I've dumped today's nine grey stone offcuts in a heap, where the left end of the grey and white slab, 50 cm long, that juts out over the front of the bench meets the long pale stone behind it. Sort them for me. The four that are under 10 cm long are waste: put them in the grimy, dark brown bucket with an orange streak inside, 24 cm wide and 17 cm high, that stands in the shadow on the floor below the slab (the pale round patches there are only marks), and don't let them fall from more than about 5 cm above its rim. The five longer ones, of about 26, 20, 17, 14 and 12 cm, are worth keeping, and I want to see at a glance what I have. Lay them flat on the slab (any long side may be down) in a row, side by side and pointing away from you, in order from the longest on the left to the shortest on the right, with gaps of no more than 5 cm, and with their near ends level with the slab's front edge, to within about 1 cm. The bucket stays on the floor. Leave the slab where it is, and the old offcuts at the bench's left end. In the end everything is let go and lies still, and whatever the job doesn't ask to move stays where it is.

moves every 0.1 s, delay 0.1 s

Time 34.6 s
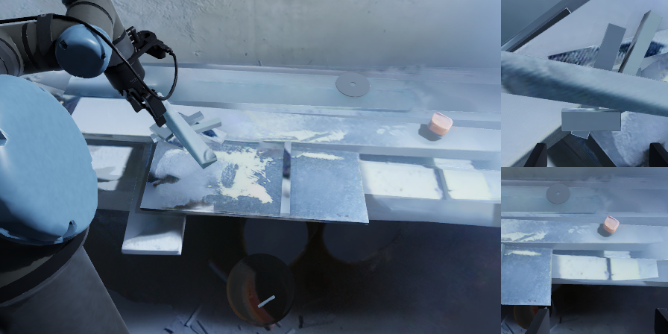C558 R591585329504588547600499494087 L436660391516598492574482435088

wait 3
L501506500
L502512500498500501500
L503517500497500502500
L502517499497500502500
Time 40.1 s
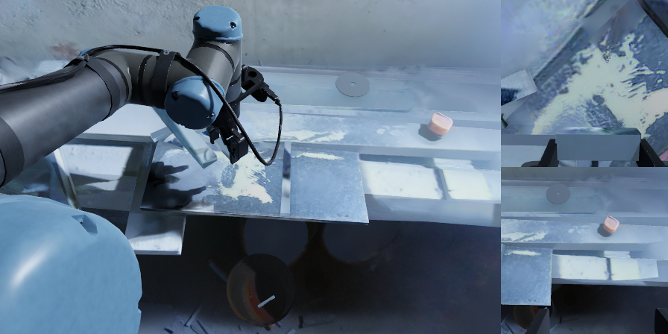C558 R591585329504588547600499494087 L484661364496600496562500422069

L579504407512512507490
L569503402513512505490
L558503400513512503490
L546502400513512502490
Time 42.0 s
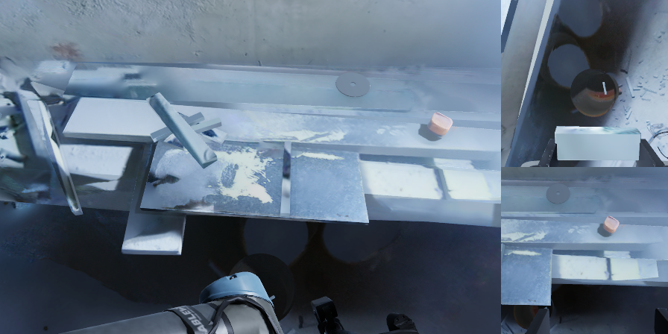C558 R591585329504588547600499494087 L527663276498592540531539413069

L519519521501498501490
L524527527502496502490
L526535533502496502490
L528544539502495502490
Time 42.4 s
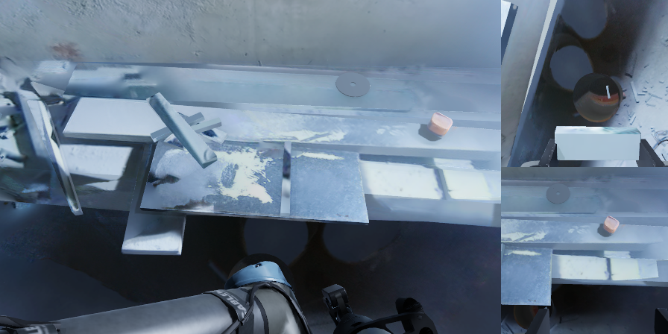C558 R591585329504588547600499494087 L534670284495591541533540415069

L528553544502495502490
L527563547502495502490
L523573549502494503490
L518583550502494503490
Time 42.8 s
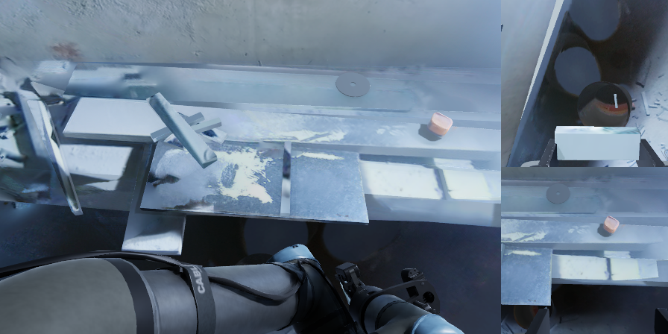C558 R591585329504588547600499494087 L544690300490590543537543418069

L511592550503493504490
L502600548503494503490
L493606544502494504490
L484610538502494503490
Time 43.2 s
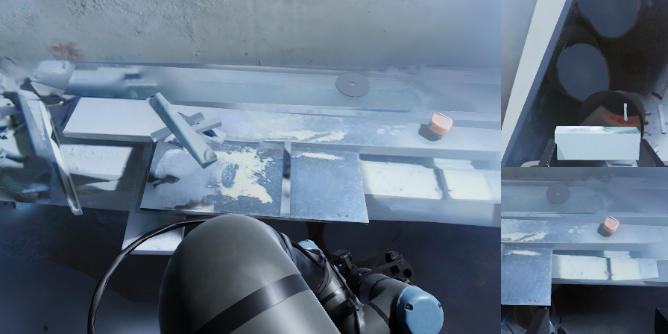C558 R591585329504588547600499494087 L548723318483588545542548423069

L475612532502493504490
L465613525502493503490
L458610518502494504490
L452605509502494503490
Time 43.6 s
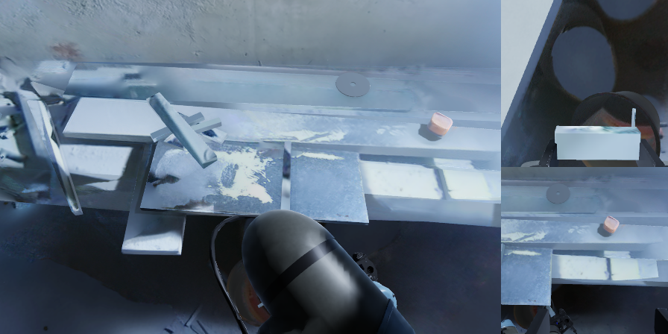C558 R591585329504588547600499494087 L538763329476586546546551428069

L449598502502495504490
L446590496501494503490
L447581492501495503490
L449570488501496502490
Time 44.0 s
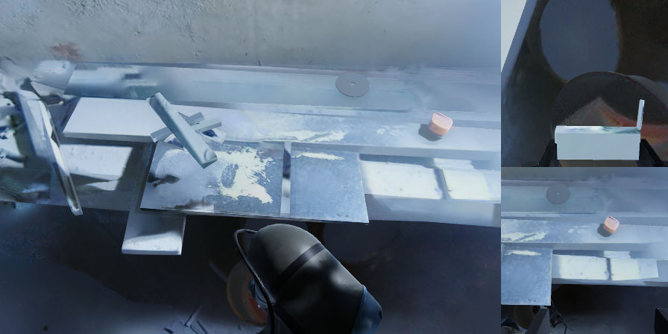C558 R591585329504588547600499494087 L520798330469584546549555432069

L455558486501497502490
L462546486501497502490
L471533489
L481520493
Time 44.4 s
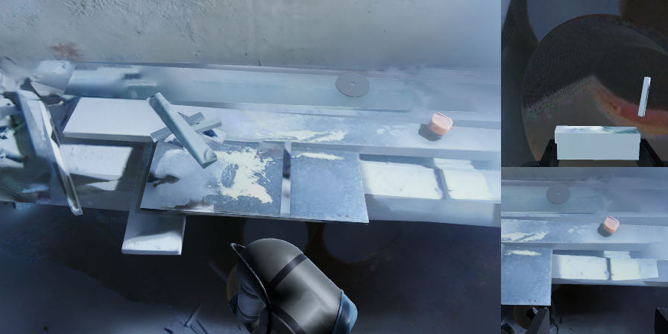C558 R591585329504588547600499494087 L505818326465582545550557435069

L491509496
L497503498
L499501499
L499501499
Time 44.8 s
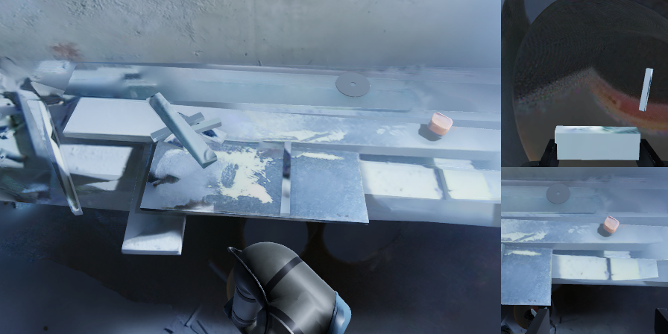C558 R591585329504588547600499494087 L502822324465582545550557435069

L498501499
L499501499
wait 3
L499499500500500500519
L500498500500500500519
L500498500500500500519
L501499501500500500514
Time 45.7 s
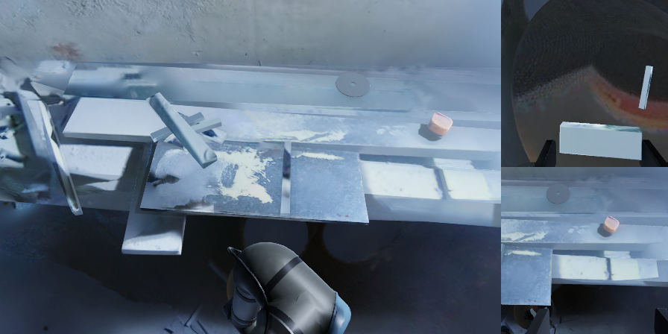C558 R591585329504588547600499494087 L501822324465582545550557435081

L501499501
L502498501
L502498501
hold
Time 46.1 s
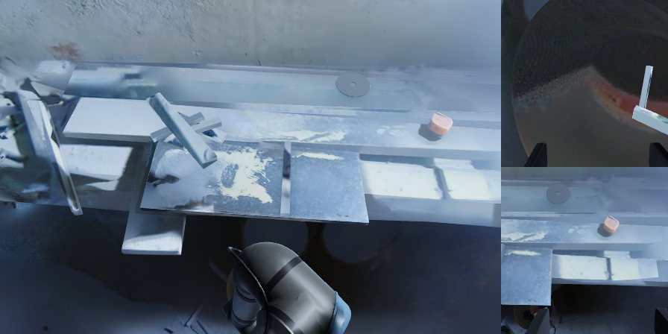C558 R591585329504588547600499494087 L501822324465582545550557435088

hold
hold
L502498501
L509490504
L519478508500501499500
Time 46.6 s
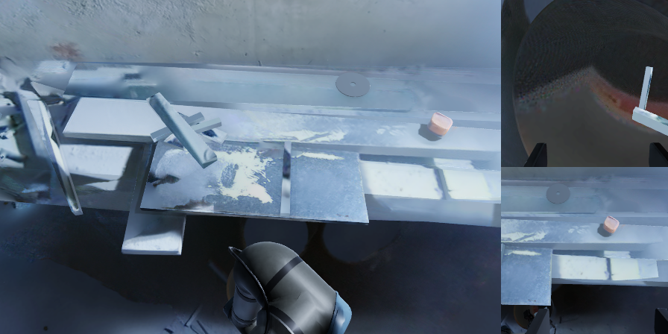C558 R591585329504588547600499494087 L502821324465582545550557435088

L530464511500502499500
L539452512499503498500
L546441512499504498500
L550429510498504497500
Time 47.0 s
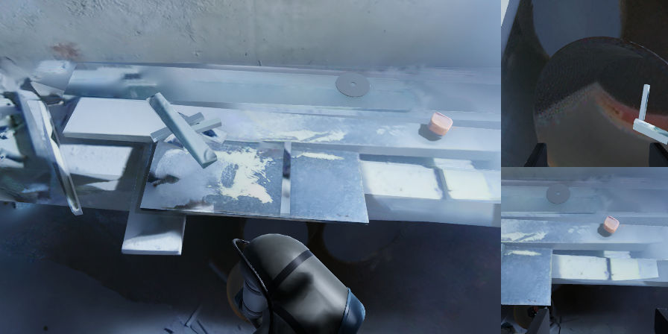C558 R591585329504588547600499494087 L513807328467583546549556434088

L552419507498505497500
L552409502498505497500
L549402495499506497500
L545395488498506497500
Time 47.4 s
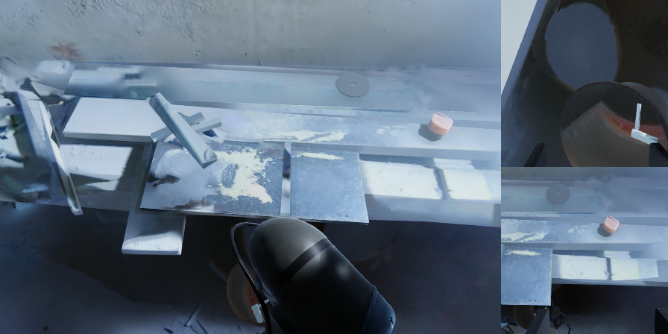C558 R591585329504588547600499494087 L531777330473585546547553429088

L539391480498506496500
L532389473497506496500
L523390466498507496500
L514393460497507497500
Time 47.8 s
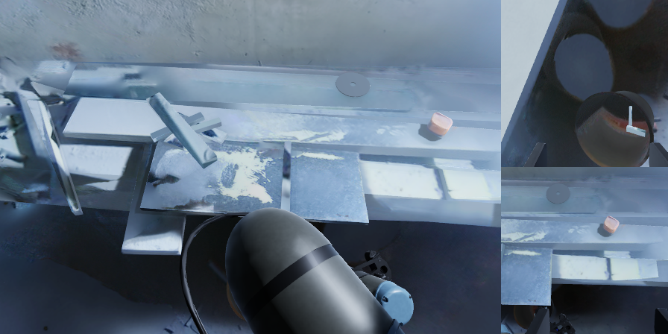C558 R591585329504588547600499494087 L545738323480587545543549424088

L504398455498507497500
L495404452497506497500
L487412450498506496500
L481420450497506497500
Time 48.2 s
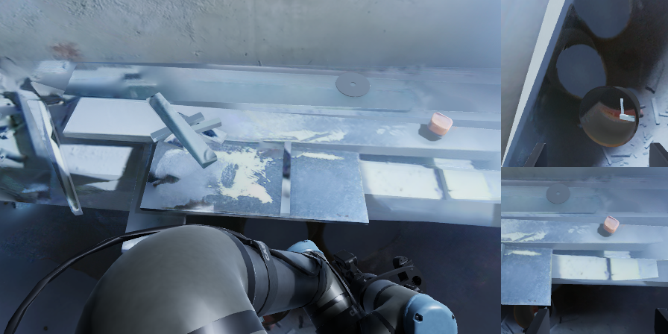C558 R591585329504588547600499494087 L546701306487589544539545420088

L476430451498506497500
L473440454498505498500
L472450458498505497500
L473459463498504498500
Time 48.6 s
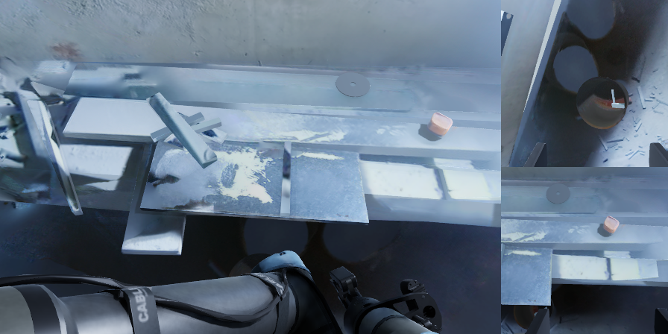C558 R591585329504588547600499494087 L537676289493590542534542416088

L474468468498504498500
L478477474498503499500
L483484481
L490491488
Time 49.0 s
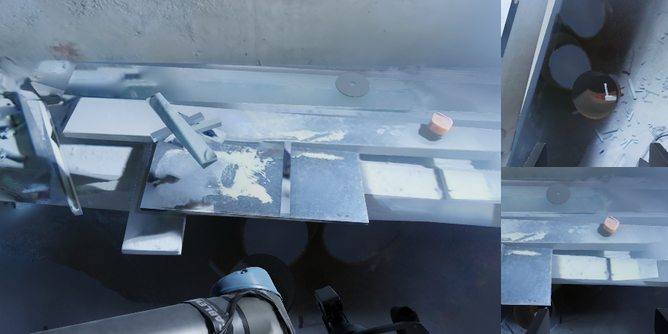C558 R591585329504588547600499494087 L528664278497592540531539413088

L496496494
hold
hold
hold
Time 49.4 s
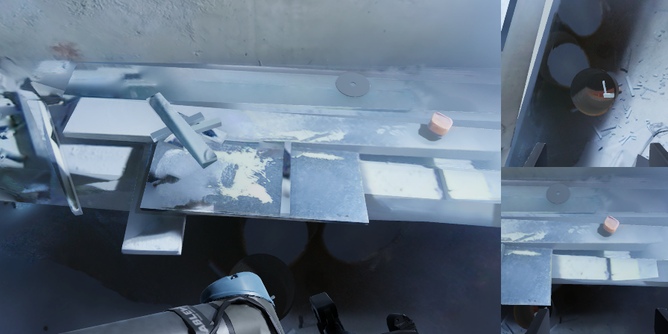C558 R591585329504588547600499494087 L527663276497592540531539413088

hold
L501500504500499499500
L501500516499494499500
L501500533497487497500
L500500551495479497500
L496499567494472495500
L490499581493466495500
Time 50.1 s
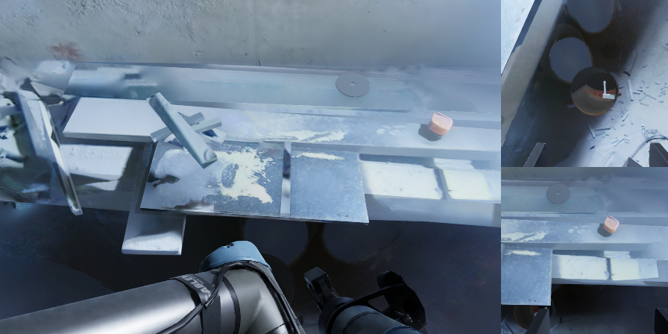C558 R591585329504588547600499494087 L527662289494593535548534419088

L481499593493462493500
L471498602493459493500
L458498608493456492500
L445497610493454492500
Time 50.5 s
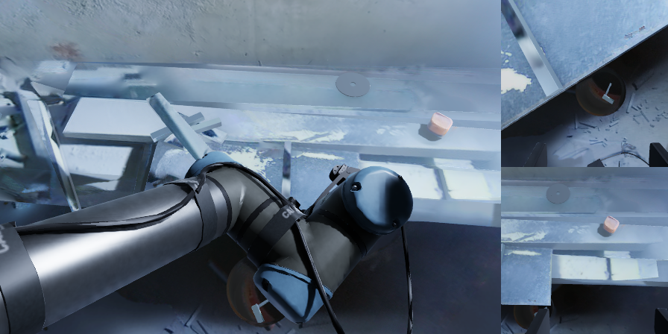C558 R591585329504588547600499494087 L519661323488597522583522449088

L432498608493453491500
L422497602494454491500
L413497593495455491500
L410497582496458492500
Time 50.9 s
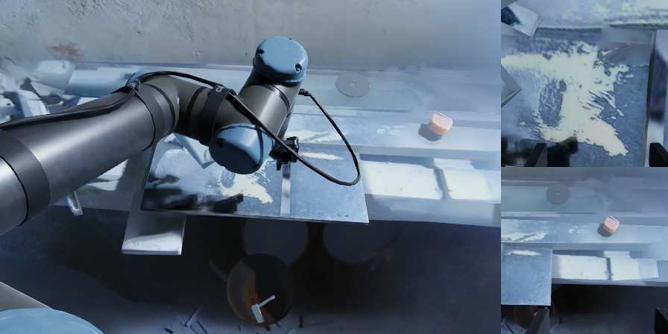C558 R591585329504588547600499494087 L494660361490599507599510503088

L410498570496462493500
L416498557496467494500
L427498543497472494500
L444499530498479496500
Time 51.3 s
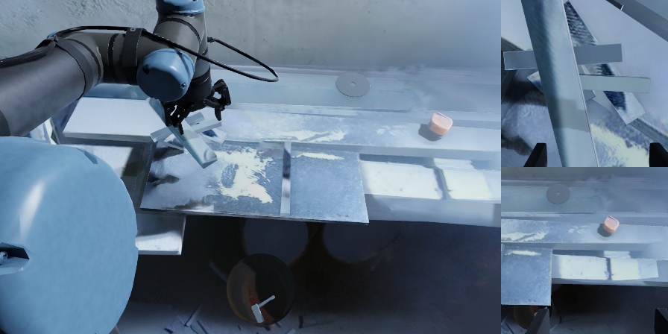C558 R591585329504588547600499494087 L462659386497600500588502548088

L465500517499487497500
L484501507499494499500
L496501501
hold
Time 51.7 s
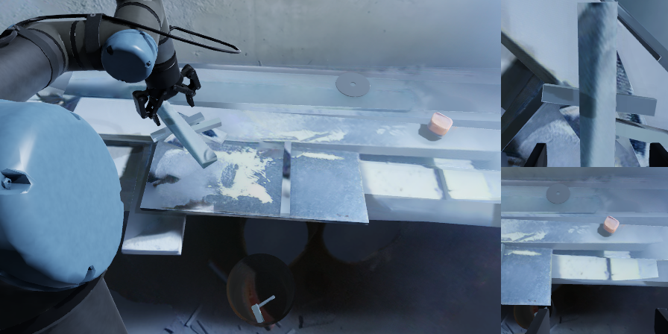C558 R591585329504588547600499494087 L450658392501600498579500561088

hold
hold
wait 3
L502506500500500500474
L504512500500500500474
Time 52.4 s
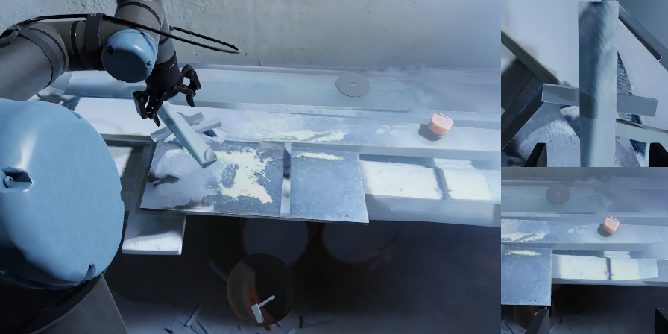C558 R591585329504588547600499494087 L450658392501600498579501562087

L503511500500500500475
L501510499500500500491
L500510499
L500514499
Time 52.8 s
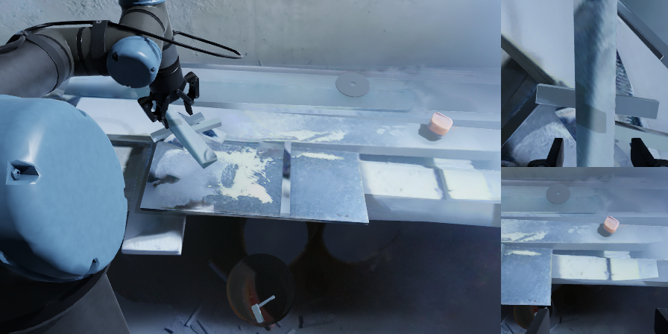C558 R591585329504588547600499494087 L451662392501600498579500562062

L500514499
L500514499
L500514499
L500512499
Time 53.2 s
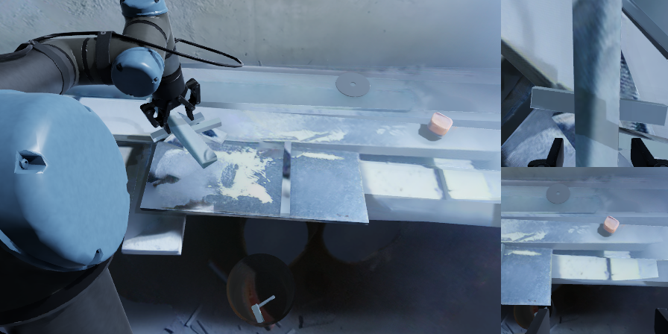C558 R591585329504588547600499494087 L451667392501600498579500562062

L500510499
L500506500
L500504500
L500503499500500500460
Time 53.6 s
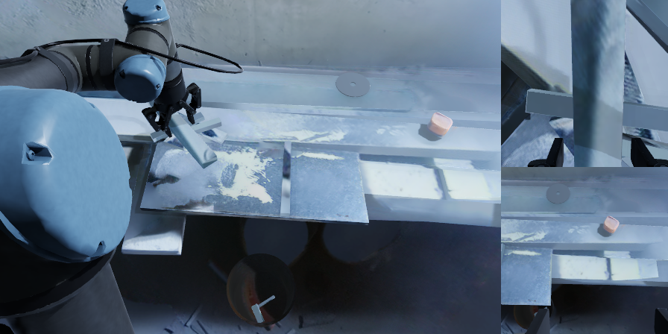C558 R591585329504588547600499494087 L451670392501600498579500562062

L500502500500500500460
L500502499500500500460
L500500500500500500460
L500500500500500500460
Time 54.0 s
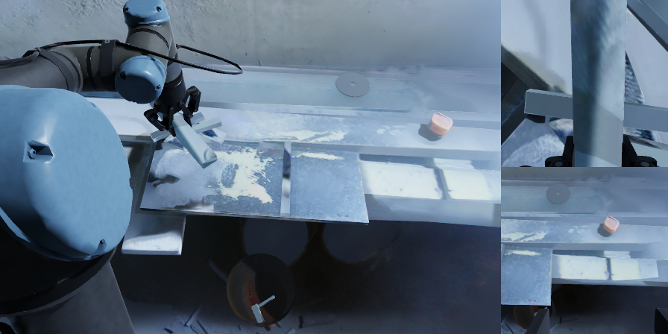C558 R591585329504588547600499494087 L451670392501600498579500562041

L500499500500500500460
L500497500500500500460
L500495499
L500490500
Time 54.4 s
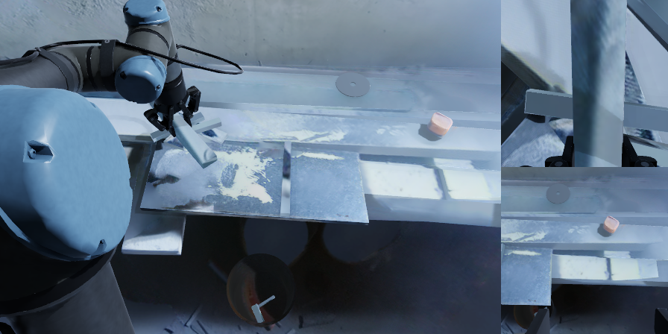C558 R591585329504588547600499494087 L451670392501600498579501562041

L500485501
L500482502
L500482501
L500482501
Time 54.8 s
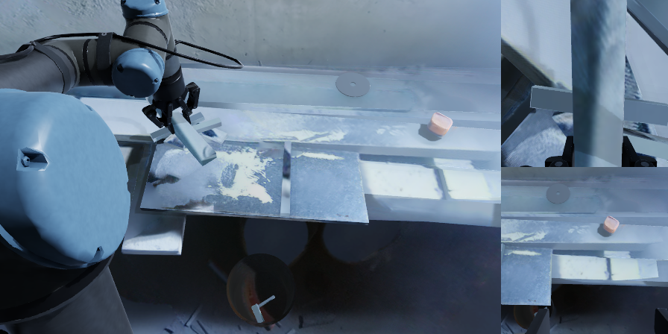C558 R591585329504588547600499494087 L451666391501600497579501562041

L500482501
L500482501
L500482501
L500487501
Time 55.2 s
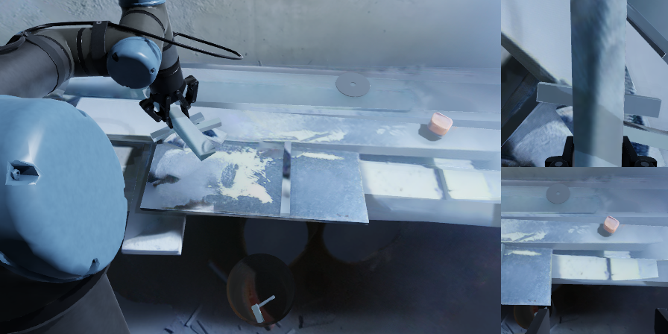C558 R591585329504588547600499494087 L451661391501600497579501562041

L500492501
L500496501
L500497501
L500498501
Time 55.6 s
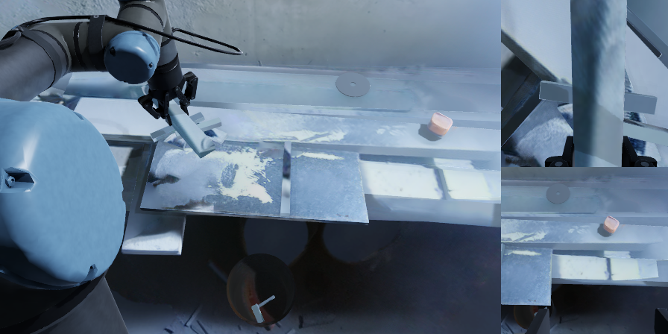C558 R591585329504588547600499494087 L451659391501600498579501562041

hold
hold
L516503497500507500490
L556513485501522501490
L603525466501541501490
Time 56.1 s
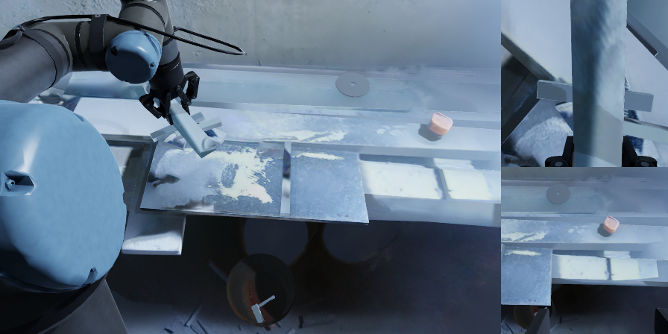C558 R591585329504588547600499494087 L455659391501600499582500557041

L629535446501553501490
L620533440501552501490
L583525451500537501490
L538513475500517501490
